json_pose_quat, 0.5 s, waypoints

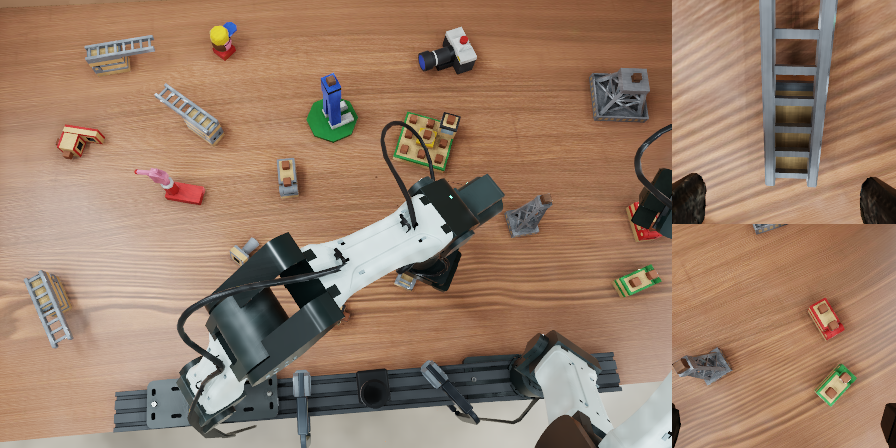R 177 -379 284, 49 -24 -84, -46 -89 -2, 95. L 182 -74 60, -1 2 -100, -49 -87 -1, 64. Camera -4 50 883, 31 -1 -95, -7 -100 -1
{"right": {"position": [0.177, -0.379, 0.284], "rotation": [0.059, 0.931, -0.230, 0.276], "gripper": 0.095}, "left": {"position": [0.182, -0.074, 0.060], "rotation": [0.010, -0.967, 0.254, 0.010], "gripper": 0.064}}

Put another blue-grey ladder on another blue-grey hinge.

{"right": {"position": [0.172, -0.378, 0.276], "rotation": [0.063, 0.932, -0.238, 0.266]}, "left": {"position": [0.186, -0.079, 0.062], "rotation": [0.001, -0.967, 0.254, 0.000], "gripper": 0.063}}
